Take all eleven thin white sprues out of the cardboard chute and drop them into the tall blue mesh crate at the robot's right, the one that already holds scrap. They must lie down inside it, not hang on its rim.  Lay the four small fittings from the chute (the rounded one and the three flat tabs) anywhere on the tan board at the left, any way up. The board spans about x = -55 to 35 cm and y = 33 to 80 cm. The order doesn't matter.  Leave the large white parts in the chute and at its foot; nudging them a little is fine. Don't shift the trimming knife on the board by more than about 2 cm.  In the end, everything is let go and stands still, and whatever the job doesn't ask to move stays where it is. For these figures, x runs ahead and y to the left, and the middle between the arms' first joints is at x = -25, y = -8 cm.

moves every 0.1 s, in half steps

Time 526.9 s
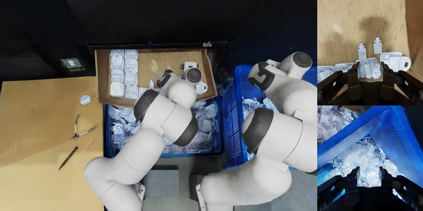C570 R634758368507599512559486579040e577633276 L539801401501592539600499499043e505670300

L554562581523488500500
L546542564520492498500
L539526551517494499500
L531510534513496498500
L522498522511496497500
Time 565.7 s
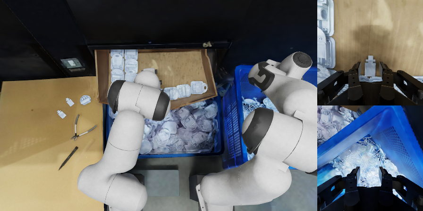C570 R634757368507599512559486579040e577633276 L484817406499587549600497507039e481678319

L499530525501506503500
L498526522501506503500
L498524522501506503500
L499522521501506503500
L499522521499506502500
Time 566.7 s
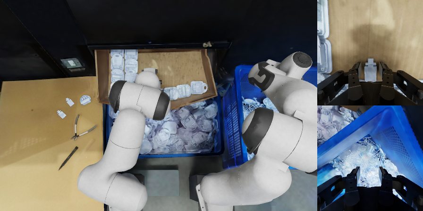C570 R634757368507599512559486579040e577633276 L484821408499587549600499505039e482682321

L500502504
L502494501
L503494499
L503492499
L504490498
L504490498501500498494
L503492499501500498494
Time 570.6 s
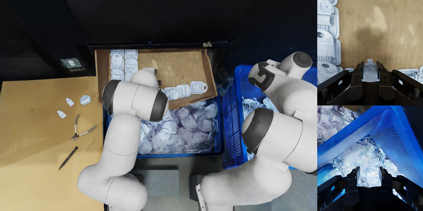C570 R634757368507599512559486579040e577633276 L484809402500587549600498503025e479670315

hold
L496504502
L497506505
L497504505
L500504504
L500504504
L500504504
L500504504
L500504504
L500506504
L500506504
L501504505
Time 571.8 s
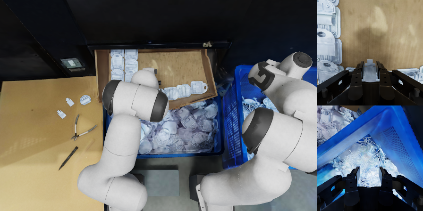C570 R634757368507599512559486579040e577633276 L484808401500587549600498504025e480669315

L501504505
L501502505
L501502505
hold
hold
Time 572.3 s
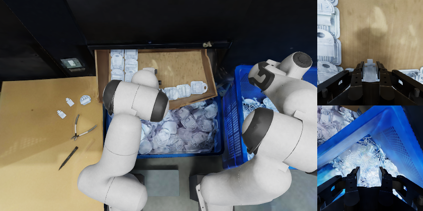C570 R634757368507599512559486579040e577633276 L484809402500587549600498504025e480669315

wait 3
L493480484496500500490
L486462469493500500490
L473426440486502501490
L462392410479502499490
L445368384473504498490
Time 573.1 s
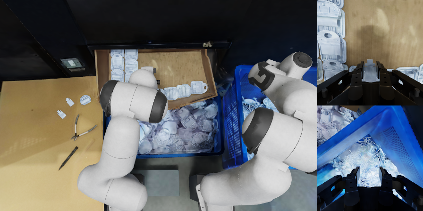C570 R634757368507599512559486579040e577633276 L481803399499589546600499504025e478663311

L431354369470504499490
L409360363470500496490
L393372362471494494490
L375394373475484492490
L363414382477476491490
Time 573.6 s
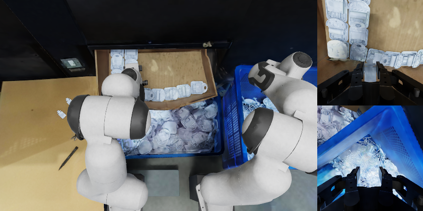C570 R634757368507599512559486579040e577633276 L463781383499595533599498510025e465641291

L354432393479474492490
L351446402482472492490
L352454408482472492490
L355458412483472490490
L357466411483472490490
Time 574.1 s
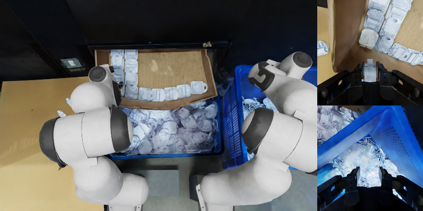C570 R634757368507599512559486579040e577633276 L436773371497597524596496528025e456634278

L360470410485474491490
L361482409486474492490
L363490410488474493490
L363500410487474495490
L366508412489474496490
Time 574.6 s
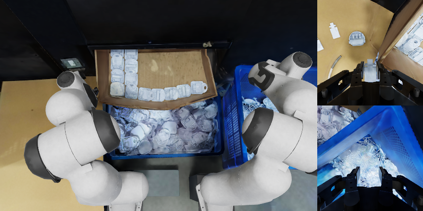C570 R634757368507599512559486579040e577633276 L404770356496599516588496548025e448633273

L365516413489474496490
L364524415489476496490
L362534419487476495490
L361540420487474495490
L360546422485472494490
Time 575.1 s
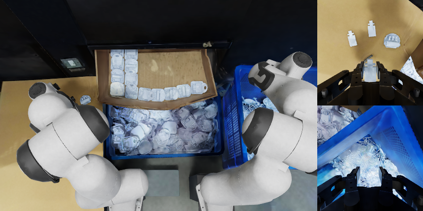C570 R634757368507599512559486579040e577633276 L377773342494599512578497563025e442635275

L361552425484468495490
L376568431483472493490
L388582438485478491490
L420598455487486487490
L443610466488492488490
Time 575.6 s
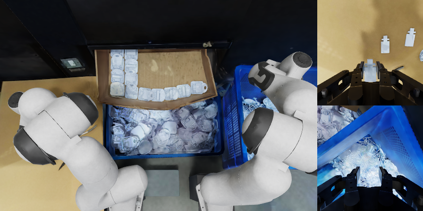C570 R634757368507599512559486579040e577633276 L354784330494600504567501575025e432643287

L473604482489498487490
L492592493491500488490
L503568499494500490490
L504548500498500492490
L504530500501500494490
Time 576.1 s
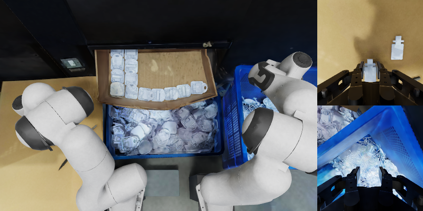C570 R634757368507599512559486579040e577633276 L352798329498600499566502575025e425652296

L502520497503500495490
L501514494
L502512492
L502510492500500496515
L504510493500500496515
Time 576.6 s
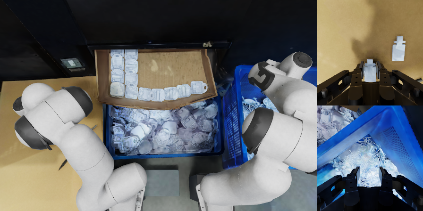C570 R634757368507599512559486579040e577633276 L352800329498600499566502575029e424654297

L503508495500500496515
L505508496500500496507
L506508494
L506506494
L504506493
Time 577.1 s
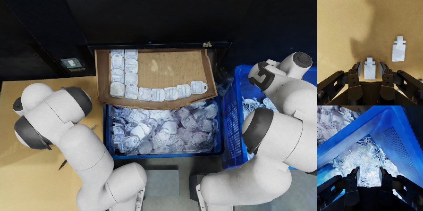C570 R634757368507599512559486579040e577633276 L352801329499600500566501575040e424654297

L503504495
L502500497
hold
hold
L503498502
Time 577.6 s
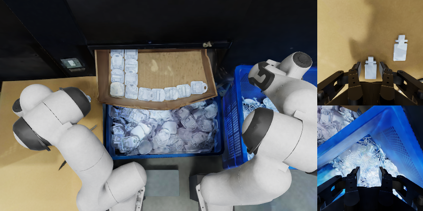C570 R634757368507599512559486579040e577633276 L352801328500600500566500575040e423654296

hold
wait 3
L501472498
L499444497
L501396487
L503354476
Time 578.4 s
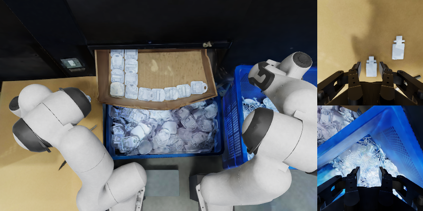C570 R634757368507599512559486579040e577633276 L350795328500600499567500574040e425651293

L511336462502496501515
L522336448502494501515
L532372447503494499518
L536406451503494499506
L535450468501494498505
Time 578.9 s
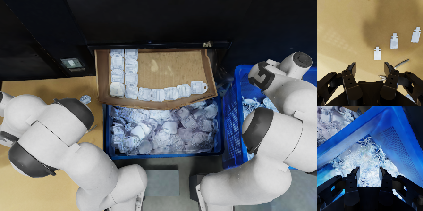C570 R634757368507599512559486579040e577633276 L348770322500600500567500574060e433638279

L533482480
L529500490
L525506494
L519504495
L516502493
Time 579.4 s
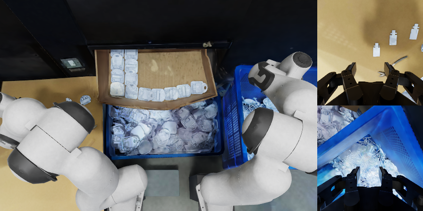C570 R634757368507599512559486579040e577633276 L351768320500600500567500575060e434637275

L512500495
L509498496
L505496499
L503494499
L500496500
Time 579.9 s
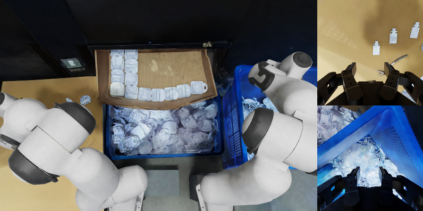C570 R634757368507599512559486579040e577633276 L352768320500600499566500576060e435636275

hold
hold
hold
hold
hold
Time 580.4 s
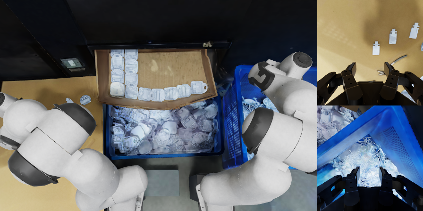C570 R634757368507599512559486579040e577633276 L352768320500600500565500576060e436636274

hold
hold
hold
hold
hold
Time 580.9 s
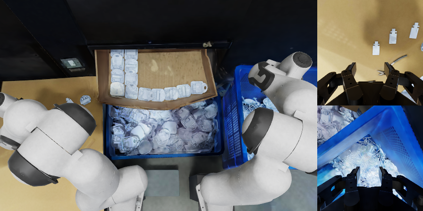C570 R634757368507599512559486579040e577633276 L352768320500600500565500576060e436636274

hold
hold
hold
hold
hold
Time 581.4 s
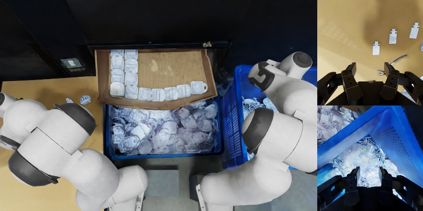C570 R634757368507599512559486579040e577633276 L352768320500600500565500576060e436636274

done
